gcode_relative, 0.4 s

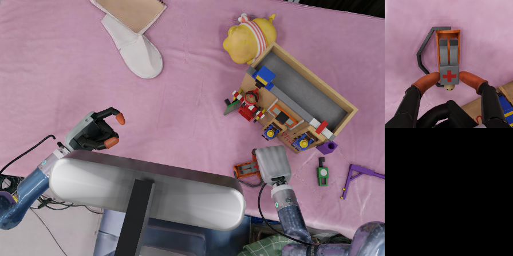R 345 -209 57, 1 0 -100, 91 40 1, 27, tips 28 104 114, 23 126 139, 4 69 73, -14 77 67, -32 79 67. L 334 159 311, 9 -91 42, 95 -4 -30, 35, tips -17 92 120, -3 123 150, 7 71 81, 25 77 72, 45 80 77. Camera 228 -36 1111, 18 4 -98, 20 -98 0

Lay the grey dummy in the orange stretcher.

T1 G91 G1 X0.7 Y-0.7 Z-8.7 A0.0 B0.0 C0.0 S0.0
T2 G91 G1 X0.0 Y0.0 Z0.0 A0.0 B0.0 C0.0 S40.5
